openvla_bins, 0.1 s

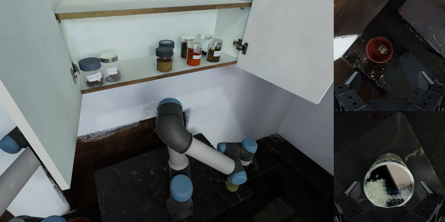R 426 400 1081, -1 79 61, -11 61 -78, 85. L -607 251 952, 0 80 60, 92 23 -30, 85. Camera 1099, 0 -79 -61

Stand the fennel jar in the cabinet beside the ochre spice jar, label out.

128 127 127 128 128 128 255 128 128 128 128 128 128 255
